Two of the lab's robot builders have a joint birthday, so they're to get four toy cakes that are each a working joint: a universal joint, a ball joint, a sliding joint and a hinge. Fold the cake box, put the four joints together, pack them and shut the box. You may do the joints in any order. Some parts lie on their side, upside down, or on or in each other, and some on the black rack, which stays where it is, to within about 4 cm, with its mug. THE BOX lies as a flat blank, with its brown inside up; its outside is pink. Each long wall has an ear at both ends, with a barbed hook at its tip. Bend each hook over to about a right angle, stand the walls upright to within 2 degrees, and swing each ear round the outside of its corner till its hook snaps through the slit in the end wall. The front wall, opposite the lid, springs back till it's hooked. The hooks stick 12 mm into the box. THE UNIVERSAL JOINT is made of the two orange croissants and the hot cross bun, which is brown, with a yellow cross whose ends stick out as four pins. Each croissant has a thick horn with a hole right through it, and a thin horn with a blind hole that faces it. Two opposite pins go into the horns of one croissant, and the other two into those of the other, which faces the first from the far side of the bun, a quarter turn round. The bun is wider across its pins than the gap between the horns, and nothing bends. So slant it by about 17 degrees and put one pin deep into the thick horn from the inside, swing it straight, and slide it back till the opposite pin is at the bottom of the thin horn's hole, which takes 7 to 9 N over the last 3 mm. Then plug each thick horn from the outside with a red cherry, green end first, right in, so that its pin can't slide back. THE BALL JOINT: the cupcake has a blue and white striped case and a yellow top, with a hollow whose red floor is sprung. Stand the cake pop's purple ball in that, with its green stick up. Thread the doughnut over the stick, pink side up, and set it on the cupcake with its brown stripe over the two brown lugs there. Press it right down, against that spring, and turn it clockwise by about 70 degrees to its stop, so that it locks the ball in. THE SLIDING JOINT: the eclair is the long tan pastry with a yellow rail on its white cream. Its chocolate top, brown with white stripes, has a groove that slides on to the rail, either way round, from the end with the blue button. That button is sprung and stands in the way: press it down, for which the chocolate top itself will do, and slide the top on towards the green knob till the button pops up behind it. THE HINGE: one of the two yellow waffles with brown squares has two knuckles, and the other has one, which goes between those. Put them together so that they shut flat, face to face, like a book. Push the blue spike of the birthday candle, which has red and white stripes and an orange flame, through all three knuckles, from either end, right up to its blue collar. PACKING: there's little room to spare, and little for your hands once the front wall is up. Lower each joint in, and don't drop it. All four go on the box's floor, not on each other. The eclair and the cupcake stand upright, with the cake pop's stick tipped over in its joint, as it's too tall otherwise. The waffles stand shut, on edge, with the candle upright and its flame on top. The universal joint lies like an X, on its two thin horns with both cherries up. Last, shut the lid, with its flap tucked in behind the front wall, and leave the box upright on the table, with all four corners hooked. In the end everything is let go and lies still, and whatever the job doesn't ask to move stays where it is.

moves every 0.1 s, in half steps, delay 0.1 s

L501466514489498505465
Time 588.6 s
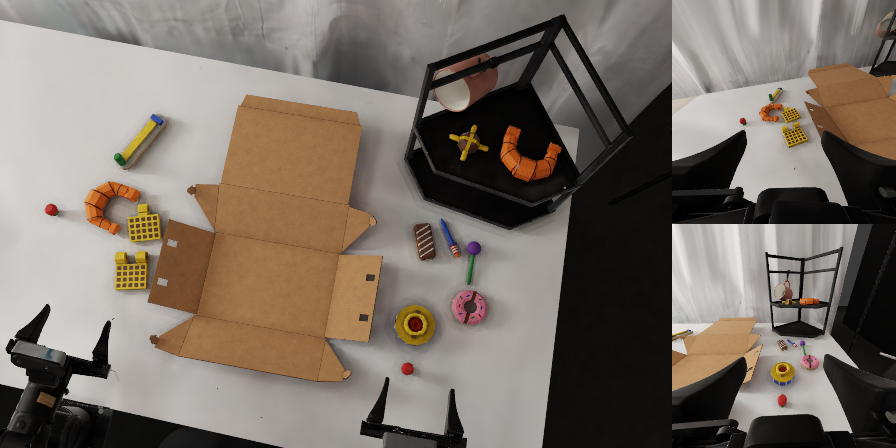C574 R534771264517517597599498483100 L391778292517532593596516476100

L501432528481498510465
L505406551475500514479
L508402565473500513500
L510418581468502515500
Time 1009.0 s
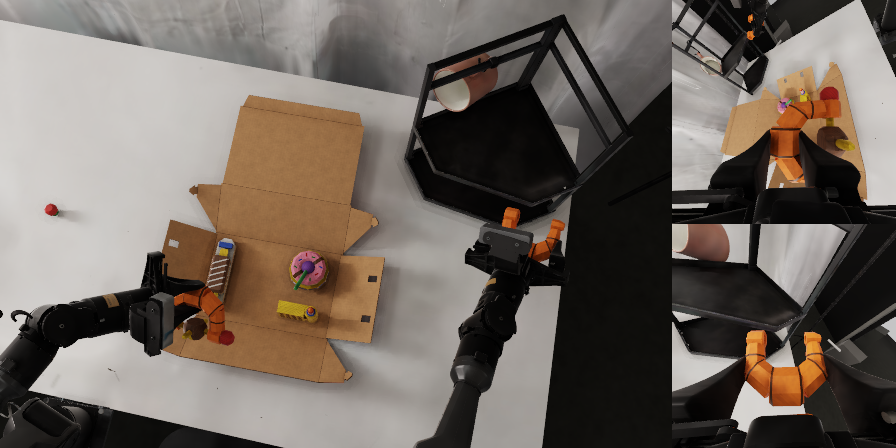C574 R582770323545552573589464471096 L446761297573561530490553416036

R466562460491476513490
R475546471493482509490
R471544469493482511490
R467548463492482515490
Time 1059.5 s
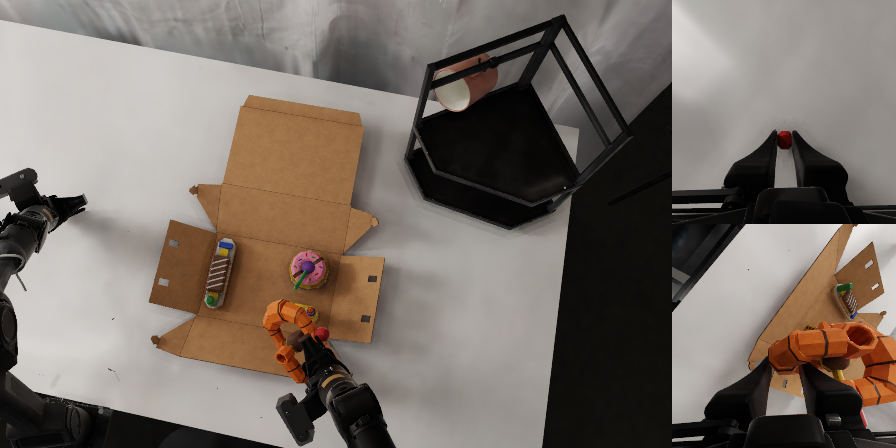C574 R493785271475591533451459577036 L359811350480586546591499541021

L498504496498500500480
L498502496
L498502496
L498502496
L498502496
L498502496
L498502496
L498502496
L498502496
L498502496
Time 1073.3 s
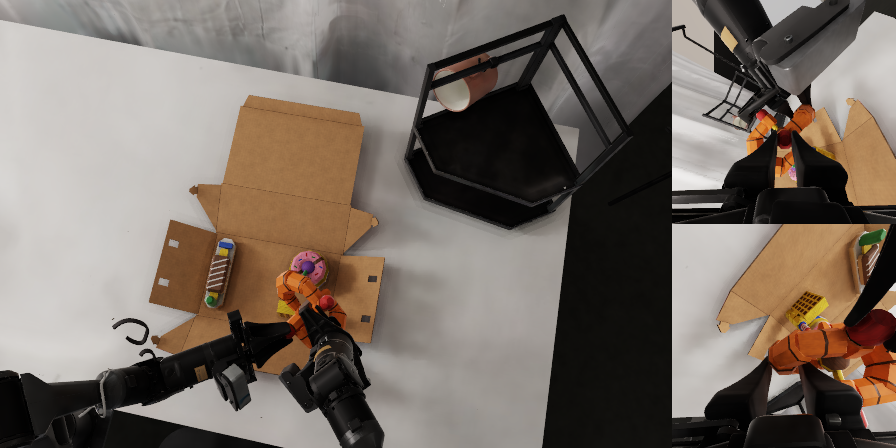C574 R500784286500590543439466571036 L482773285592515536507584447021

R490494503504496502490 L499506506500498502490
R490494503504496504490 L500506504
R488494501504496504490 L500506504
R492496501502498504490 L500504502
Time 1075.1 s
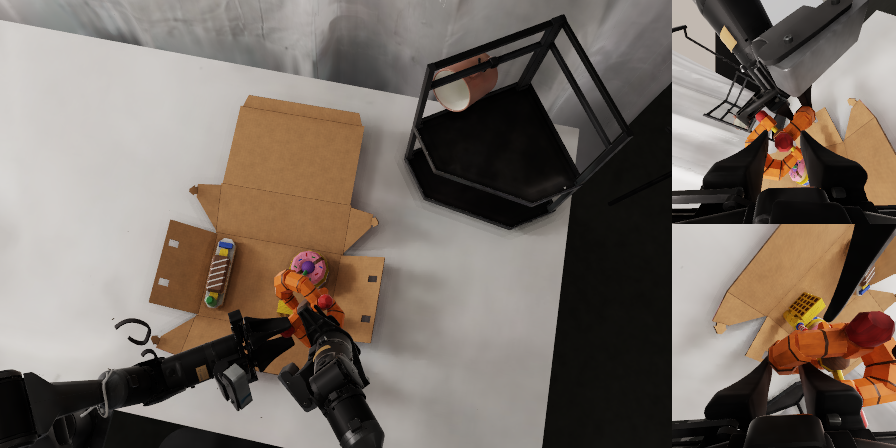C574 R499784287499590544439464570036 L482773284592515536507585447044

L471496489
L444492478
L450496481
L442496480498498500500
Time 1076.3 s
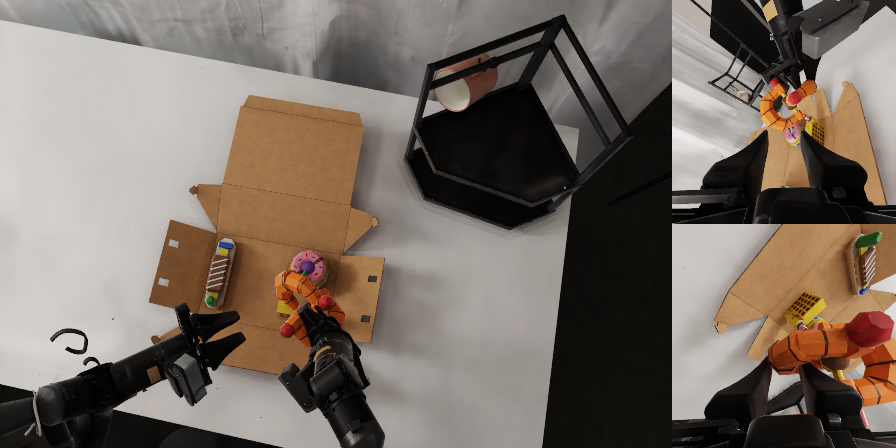C574 R499784286499590544439465571036 L459772289583528547514572433044

R480490516495514508490 L447522547459466506500
R459480532492526517490 L448522541459466506500
R437474544490536525490 L446520535461466506500
R427476547487540529490 L443518533461466504500
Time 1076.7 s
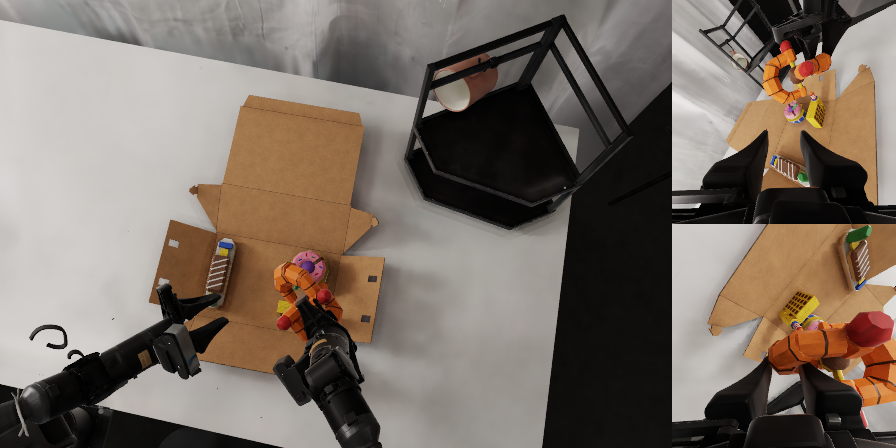C574 R495781290498591542448463577035 L450776296572543555525558422044

R424482543485540529490 L441516526461466504500
R422486539483540529490 L442516522462464502500
R420490534481540528490 L440514516462466502500
R418492532479540528490 L441514512462464500500
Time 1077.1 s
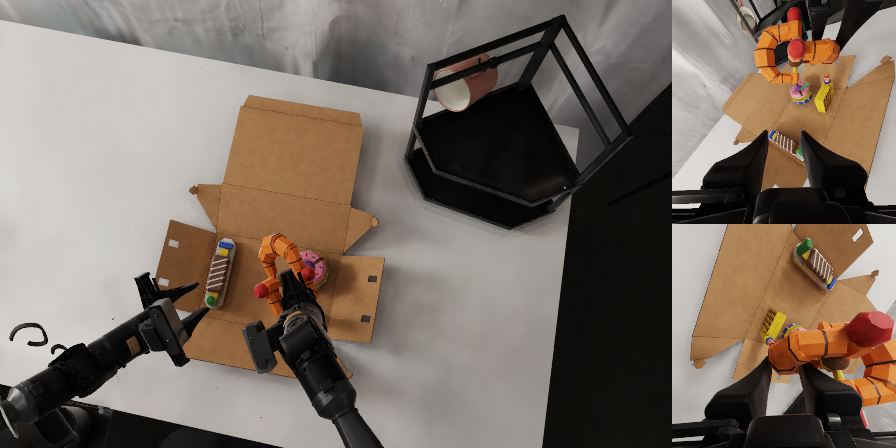C574 R483779297493593536472464589036 L440778301560556558540542418044

R419498528477540526490 L439512506462464500500
R417502524476540524490 L440510502462462500500
R420512516474540522490 L438508498464462500500
R421518510472538521490 L438508496466464501500
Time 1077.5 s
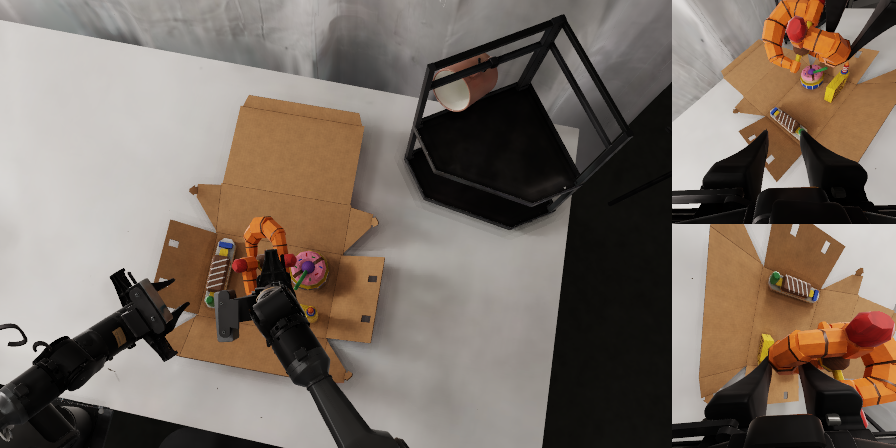C574 R471779302488596526496473596036 L430779302547568556557525422044

R432534495466536515490 L439506490466464501500
R443546484463534508490 L441504484466464501500
R466556481472522501490 L448502481468466499500
R481558486480512498490 L458502482474472497500
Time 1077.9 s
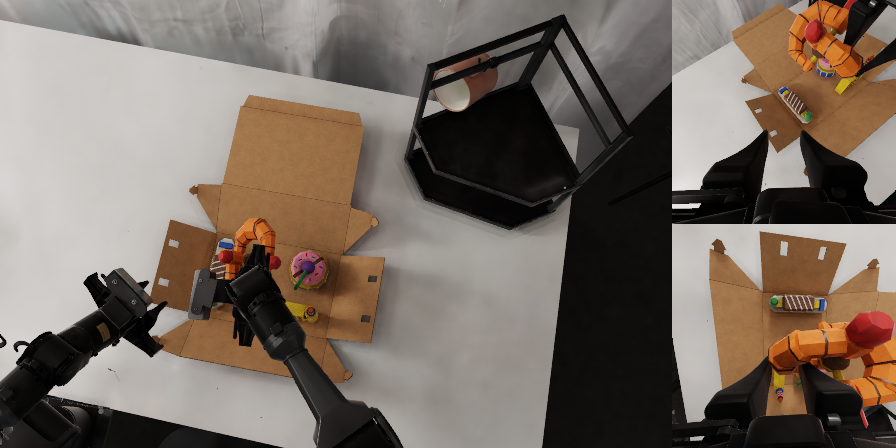C574 R462785300487599511516491598036 L420779300536578552572512432044

R493550493488504499490 L468502483480478498500
R496544496492502499490 L475500486484482498500
R494530497 L487500491490488499500
R492518501 L487500491490490499500
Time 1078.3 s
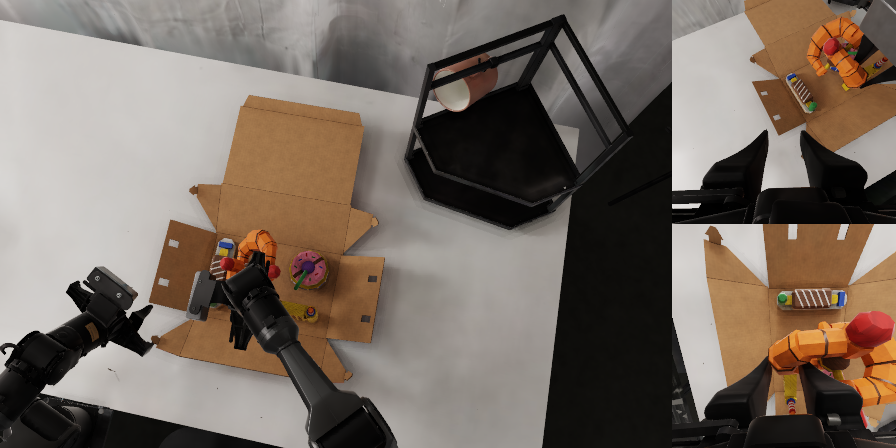C574 R462792298489599506517496599036 L416779298531582548580505440044

R492510503 L485500490490490499500
R494506503 L483498488490490499500
R494506503 L485498487490488499500
R494508503 L485498487490488499500
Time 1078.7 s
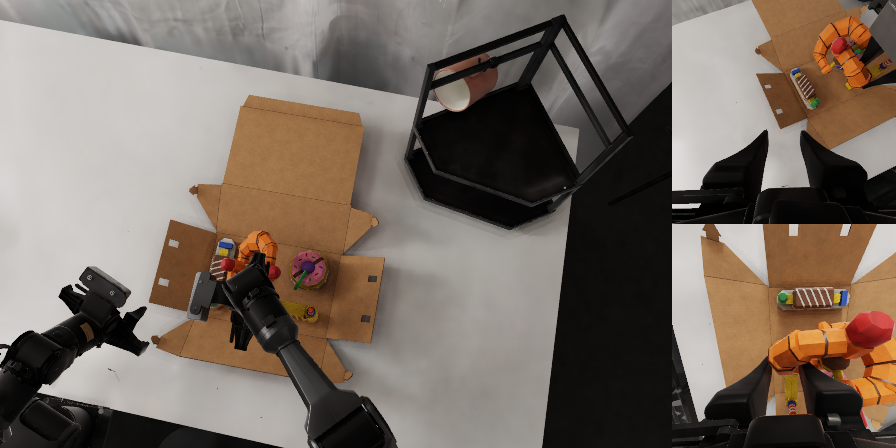C574 R462792299489599506517496599036 L413779296528584546583503445044

R494508503 L485500488488488499500
R494506503 L487500491492492499500
R494506503 L493500493494496499500
R494506503 L498500496
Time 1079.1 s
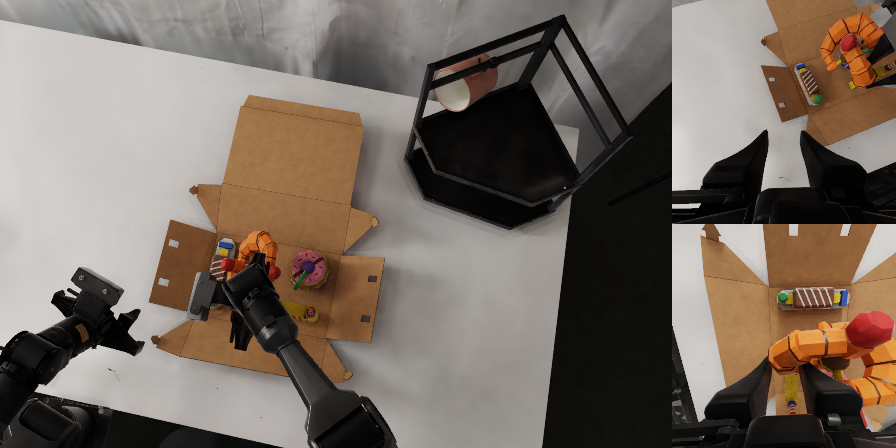C574 R462792299489599506517496599036 L411779295525586544586501449044

R494506503
R494506503 L502500496
R494506503 L504500496
R494506503 L504500496
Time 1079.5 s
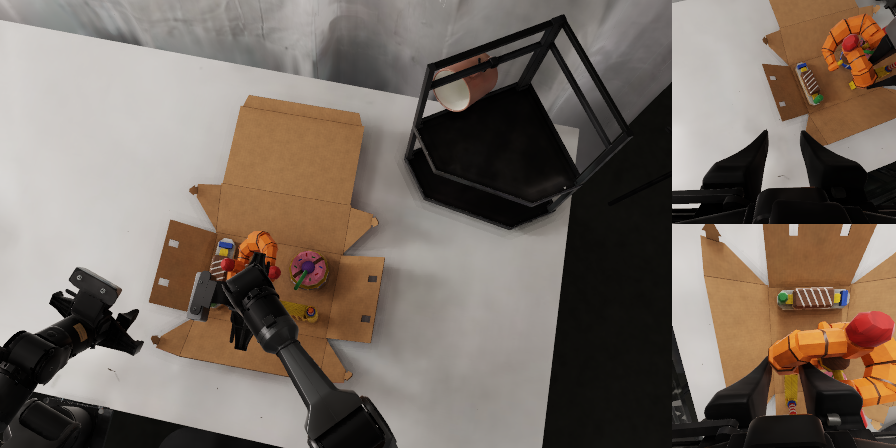C574 R462792299489599506517496598036 L410778295525586544587500450044

R494506503 L502500498
R494506503
R496506504
R498504502 L504502498
R498502502 L504502496
L502502498
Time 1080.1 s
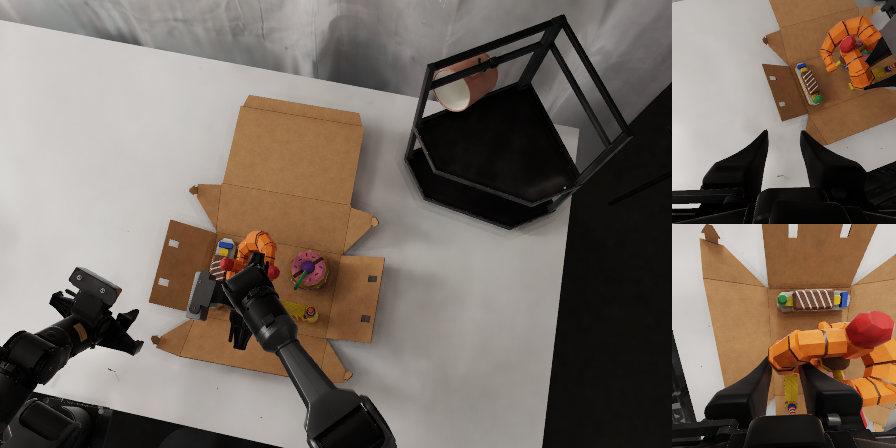C574 R462793299489599506517496598036 L411778295525586543587500450044

hold
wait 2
R498510500498500498490
R498520500494500495490
R496526500493502493490
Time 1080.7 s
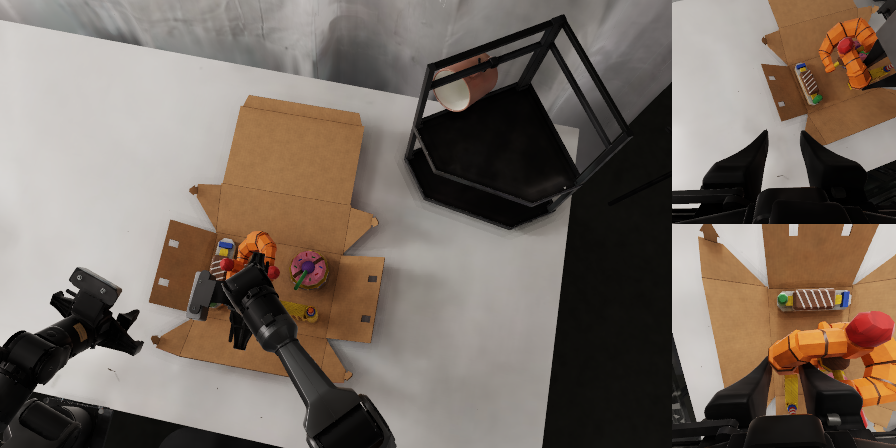C574 R462795299489599505517497598036 L411778295526586543586499450044

R496528500493502493490
R496528498494500495490
R498530500
R500520500
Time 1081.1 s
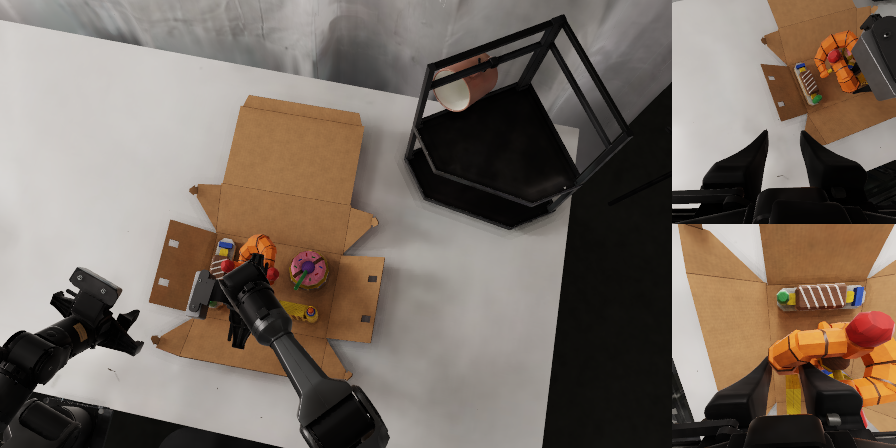C574 R461800299492600501518500598036 L411778295526586543586499450044

R500520498
R500520498
R500522498
R500520498
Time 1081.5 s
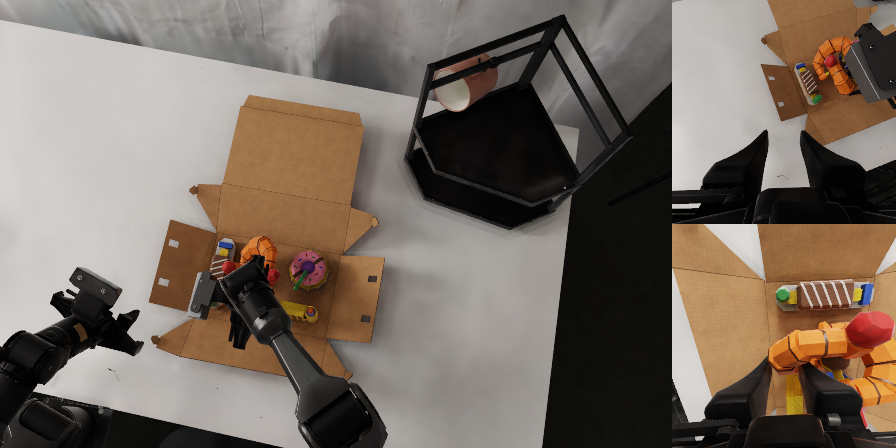C574 R461803299492600501518500598036 L411778295526586543586499450044

R500518498
R500514498
R500514498
R500514498
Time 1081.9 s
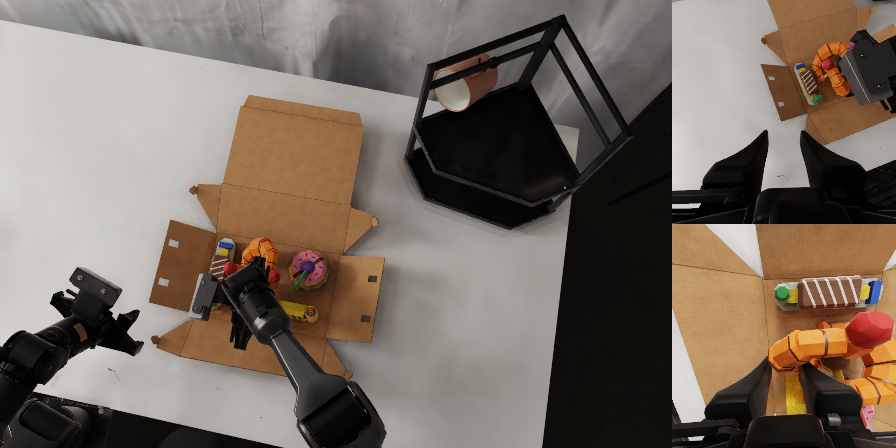C574 R461806299492600502518500598036 L411778295526586543586499450044

R500510498
R500506498
hold
hold
